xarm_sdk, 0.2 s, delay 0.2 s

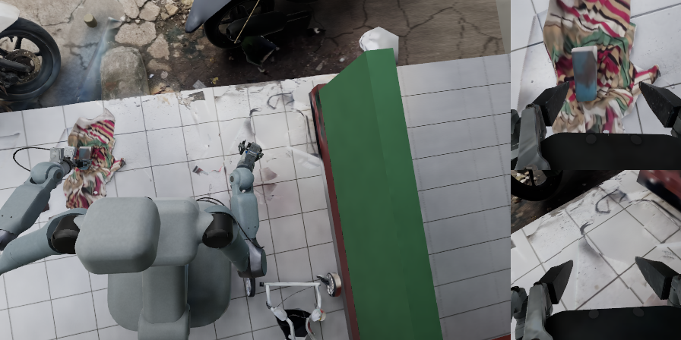R 329 -396 236, 59 -27 -76, -43 -90 -1, 81. L 261 427 165, 28 -3 -96, -10 -100 0, 87. Camera 145 -197 1683, 4 -14 -99, -1 -99 14
right.set_servo_cartesian([328.6, -396.4, 236.4, -179.6, -40.4, -25.6])
right.set_gripper_position(682)
left.set_servo_cartesian([260.5, 426.8, 165.5, 179.7, -16.2, -5.5])
left.set_gripper_position(730)

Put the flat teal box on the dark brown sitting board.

right.set_servo_cartesian([327.8, -395.7, 234.8, -180.0, -40.2, -25.1])
right.set_gripper_position(679)
left.set_servo_cartesian([256.5, 450.5, 157.2, 179.8, -12.3, -5.3])
left.set_gripper_position(724)
